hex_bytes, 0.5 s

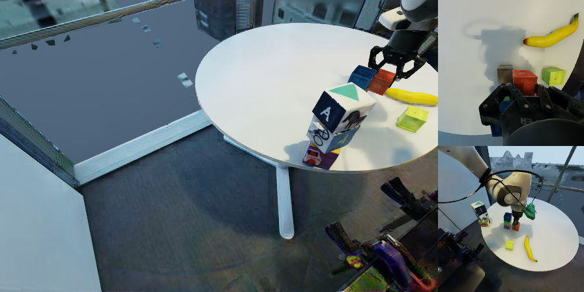R 501 434 587, 1 100 -2, 71 -2 -70, 49. Camera 539, -5 78 62, 100 6 0

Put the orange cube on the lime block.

7CCB7A7F6800800800E7D
